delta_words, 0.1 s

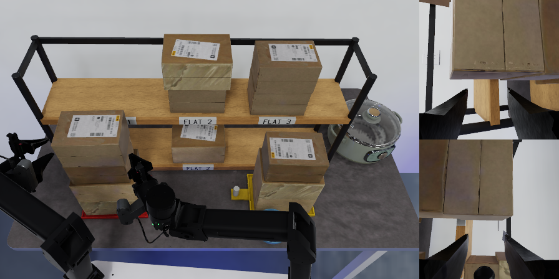R -179 726 482, -51 0 86, -1 -100 -1, 42. L -415 725 521, 43 30 85, 0 94 -33, 45. Camera 1084, 2 79 61, 100 -2 0

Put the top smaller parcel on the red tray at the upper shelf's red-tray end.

R right 2 up 2 away 1 cw 1 close 1 L right 2 near 1 tipaway 0 open 1
